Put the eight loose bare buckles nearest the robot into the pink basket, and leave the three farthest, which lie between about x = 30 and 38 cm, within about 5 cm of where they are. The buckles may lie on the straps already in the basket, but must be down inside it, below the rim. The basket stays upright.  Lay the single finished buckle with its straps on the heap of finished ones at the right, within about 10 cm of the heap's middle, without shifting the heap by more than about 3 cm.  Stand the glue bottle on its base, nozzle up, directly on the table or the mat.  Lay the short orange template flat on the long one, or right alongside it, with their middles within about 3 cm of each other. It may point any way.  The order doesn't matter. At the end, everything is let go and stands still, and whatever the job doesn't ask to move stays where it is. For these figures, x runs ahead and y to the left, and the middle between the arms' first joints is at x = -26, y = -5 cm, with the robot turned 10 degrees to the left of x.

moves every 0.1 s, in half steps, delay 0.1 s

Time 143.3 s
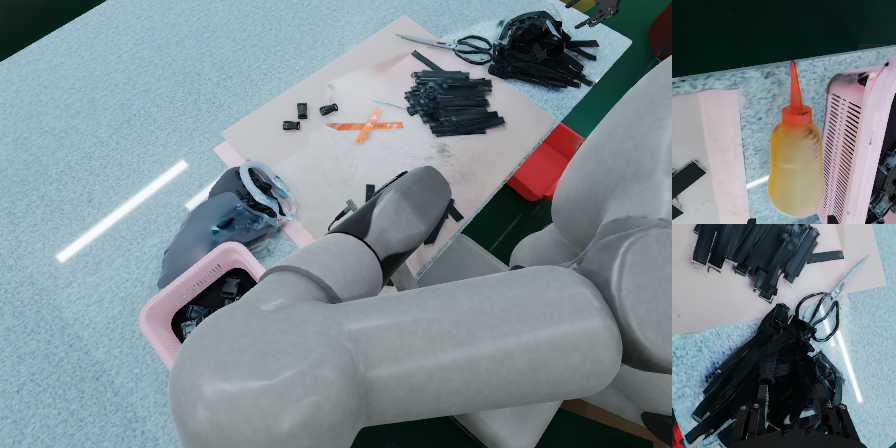C567 R633659445442581506458463583045e706597370 L492681297450586487435453440068e490575253

hold
hold
L501502496
L501502496
L501502499
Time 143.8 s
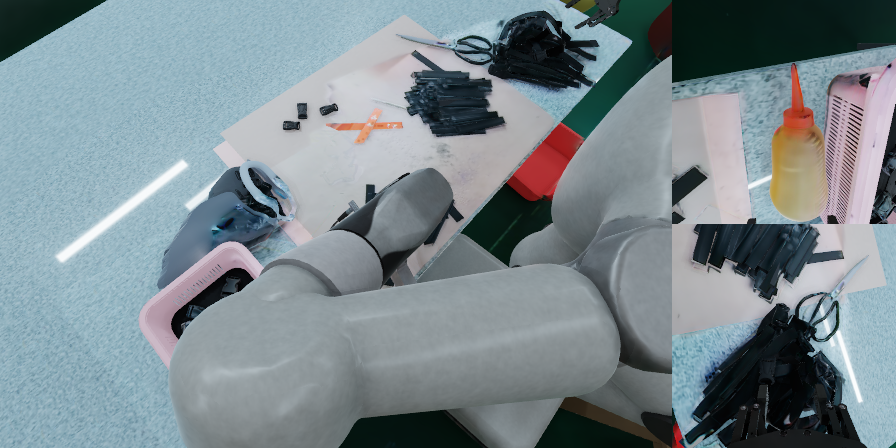C567 R633659445442581506458463583045e706597370 L492681297450586487435453440068e490575254

hold
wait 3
L506510483
L513520465
L513542439
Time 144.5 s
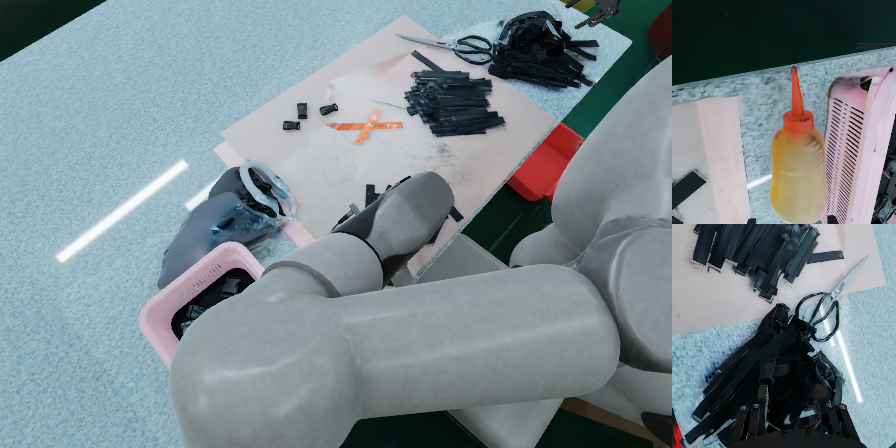C567 R633659445442581506458463583045e706597370 L492682295450585487436453440068e490577253

L505556428499498496500
L498552438e512544435
L491540459e513544445
L496524479500498500476
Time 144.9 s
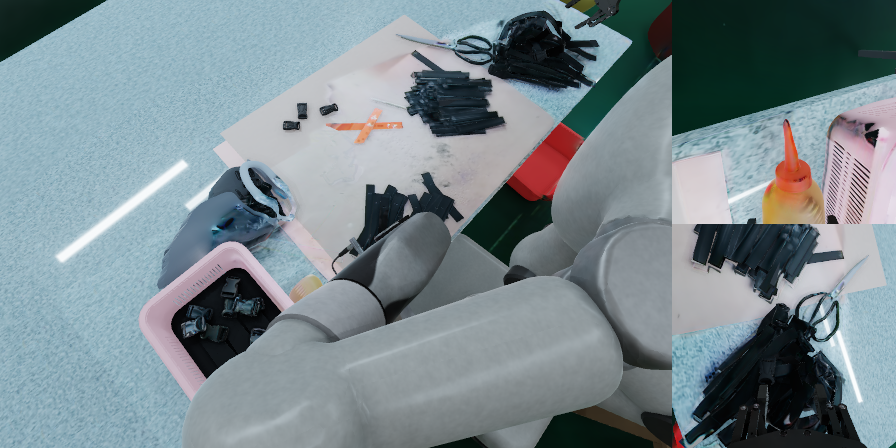C567 R633659445442581506458463583045e706597370 L492691284451586486435453440068e491582245

L500508492500500500476
L500500500500500500483
L500500500500500500483
L500500500500500500483
